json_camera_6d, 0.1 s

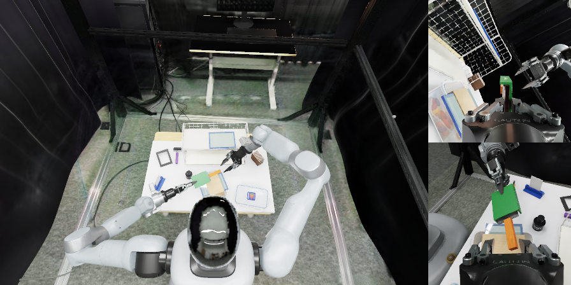R 51 142 1339, -65 61 46, -35 -77 53, 44. L -105 219 1337, 88 -37 29, 25 -13 -96, 14. Camera 1406, 1 -57 -82
{"right": {"position": [0.051, 0.142, 1.339], "rotation": [-0.673, -0.181, -0.717, -0.354, -0.773, 0.527], "gripper": 0.044}, "left": {"position": [-0.105, 0.219, 1.337], "rotation": [-0.393, -0.919, 0.023, 0.255, -0.133, -0.958], "gripper": 0.014}}

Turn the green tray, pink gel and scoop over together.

{"right": {"position": [0.052, 0.142, 1.339], "rotation": [-0.673, -0.182, -0.717, -0.353, -0.773, 0.527], "gripper": 0.044}, "left": {"position": [-0.096, 0.210, 1.347], "rotation": [-0.399, -0.911, 0.105, 0.211, -0.203, -0.956], "gripper": 0.000}}
